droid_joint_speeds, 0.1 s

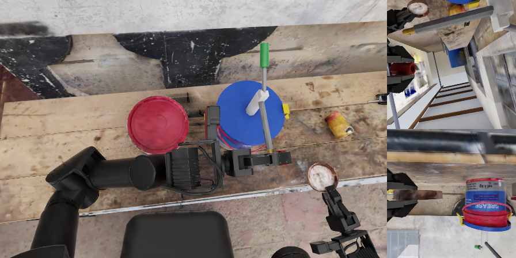R joints 45 -19 -60 -91 64 -69 -24, 210 -499 69, 97 26 -1, 1 1 100, 17. L joints -46 15 -62 -130 135 1 36, 261 -229 354, 8 -100 0, -21 -1 98, 21. Camera 151 -4 865, 33 -6 -94, -2 -100 5

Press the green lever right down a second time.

[-0.17, 0.07, 0.14, 0.19, 0.45, 0.12, -0.29, 0.98, 0.24, 0.14, -0.19, 0.02, 0.15, -0.03, -0.29, 0.92]
